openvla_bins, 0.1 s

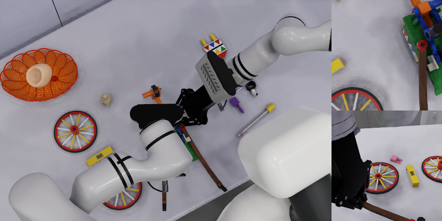R 25 20 1171, -64 52 57, -41 -86 31, 10. L -3 141 1155, 0 27 96, 100 -1 0, 8. Camera 1205, 0 -33 -94

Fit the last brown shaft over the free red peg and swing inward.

128 128 128 128 128 128 0 128 129 129 128 128 128 0
